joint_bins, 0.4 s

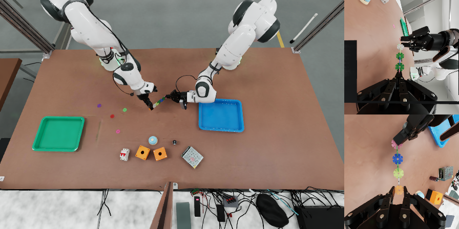R joints 17 15 20 -134 -25 171 -70, 460 -140 116, 30 25 -92, 70 60 39, 31. L joints -22 33 -19 -121 -103 128 78, 369 -21 106, -18 -94 -31, -28 -25 93, 2. Camera 848 29 1043, -34 -1 -94, 0 100 -1

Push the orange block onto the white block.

129 128 128 128 125 128 132 0 128 128 128 128 128 128 128 0
